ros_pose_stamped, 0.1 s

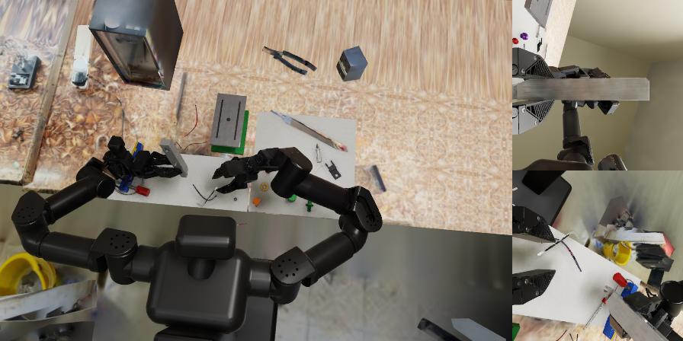R 296 20 129, -20 65 -73, 90 42 12, 37. L 320 150 190, -2 -96 27, -96 9 28, 26. Camera -20 -146 1445, 28 3 -96, 13 -99 0
right_pose: {position: {x: 0.2961, y: 0.0196, z: 0.1293}, orientation: {x: -0.480, y: -0.798, z: -0.241, w: 0.273}}
right_gripper: {position: 0.0370}
left_pose: {position: {x: 0.3204, y: 0.1497, z: 0.1898}, orientation: {x: 0.482, y: -0.366, z: 0.470, w: 0.643}}
left_gripper: {position: 0.0260}

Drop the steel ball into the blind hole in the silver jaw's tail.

right_pose: {position: {x: 0.2905, y: 0.0141, z: 0.1239}, orientation: {x: -0.463, y: -0.827, z: -0.211, w: 0.238}}
right_gripper: {position: 0.0374}
left_pose: {position: {x: 0.3203, y: 0.1499, z: 0.1898}, orientation: {x: 0.482, y: -0.366, z: 0.470, w: 0.643}}
left_gripper: {position: 0.0000}
